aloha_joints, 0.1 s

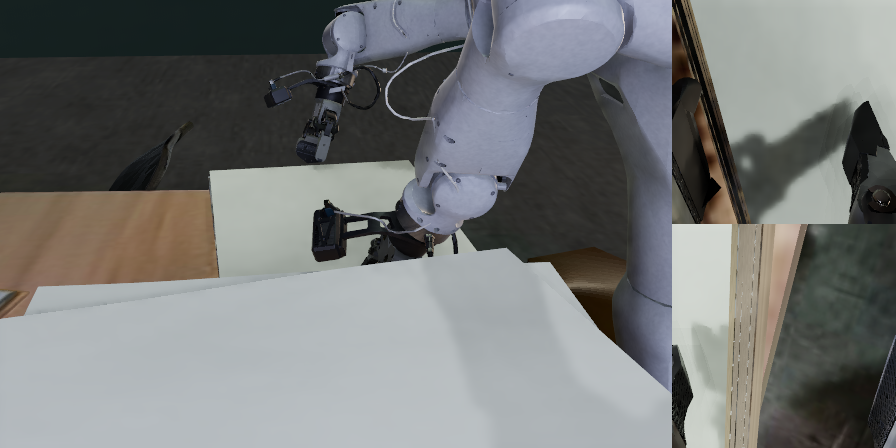R joints -14 -23 14 -40 14 -42 70, 446 -564 50, 28 39 -88, 22 -91 -34, 85. L joints 156 79 -135 -108 -88 20 22, 394 -34 45, 40 -39 -83, -7 -91 40, 61. Camera 499 988 579, -6 -92 -39, -100 6 0
[2.717, 1.378, -2.352, -1.882, -1.532, 0.349, 0.376, 0.50, -0.250, -0.404, 0.238, -0.690, 0.251, -0.741, 1.216, 0.71]

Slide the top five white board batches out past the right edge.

[2.708, 1.387, -2.355, -1.881, -1.536, 0.360, 0.366, 0.49, -0.250, -0.404, 0.238, -0.690, 0.251, -0.741, 1.216, 0.71]
